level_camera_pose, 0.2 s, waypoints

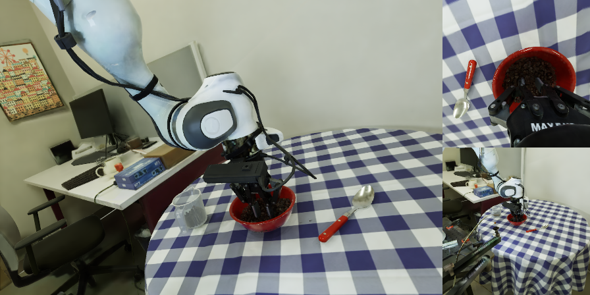R -5 356 521, 0 100 0, -86 0 52, 29. Camera 382, -10 30 95, 95 31 0
R499589380500600500414500552029

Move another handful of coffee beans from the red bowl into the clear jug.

R499589380500600500407500538029
